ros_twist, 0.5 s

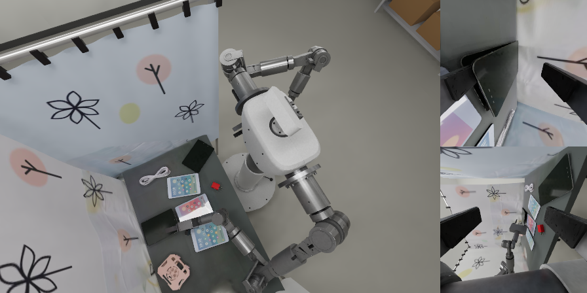R 60 -196 216, 99 7 -12, -12 0 -99, 94. L 603 127 65, 91 -16 -39, 39 -4 92, 91. Camera 346 200 1302, -14 -31 -94, -90 43 0

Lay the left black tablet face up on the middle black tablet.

right_twist: {linear: {x: 0.000, y: 0.000, z: 0.000}, angular: {x: 0.00, y: 0.00, z: 0.00}}
right_gripper: {position: 0.094}
left_twist: {linear: {x: 0.001, y: -0.003, z: -0.008}, angular: {x: 0.10, y: 0.20, z: -0.01}}
left_gripper: {position: 0.093}
